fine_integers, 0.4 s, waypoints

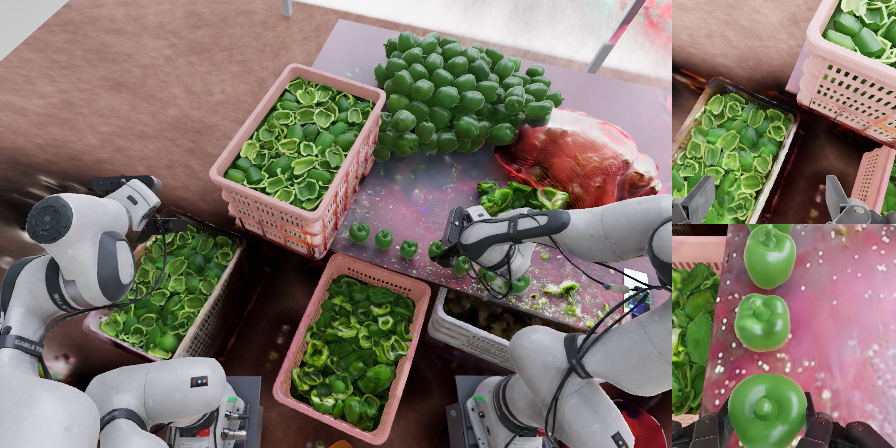R 437 -263 55, 17 49 -86, 93 -36 -1, 53. L 346 441 390, 45 -2 -89, 2 -100 3, 89. Camera -82 37 1186, 48 1 -88, 0 -100 -1
43665,-26327,5518,-22733,-15591,-6191,5321,34642,44129,39030,30361,323,7176,8859

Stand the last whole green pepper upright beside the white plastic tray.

43026,-25592,5988,-22404,-15558,-6667,1421,34643,44127,39028,30361,322,7176,8862
